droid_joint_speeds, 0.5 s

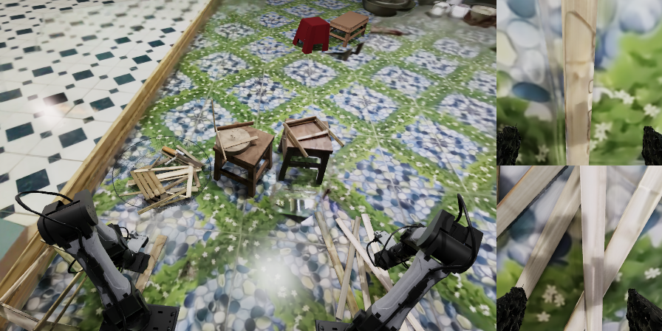R joints -40 137 70 -18 -4 -66, 297 -550 -142, 10 0 -100, 43 -90 4, 68. L joints 38 124 31 9 2 44, 194 450 -145, 11 2 -99, -11 -99 -3, 81. Camera -87 15 843, 65 2 -76, 8 -100 3

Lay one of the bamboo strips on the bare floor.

[-0.02, 0.28, 0.20, 0.02, 0.04, -0.06, 0.28, 0.05, 0.36, 0.12, 0.09, -0.03, 0.04, 0.20]
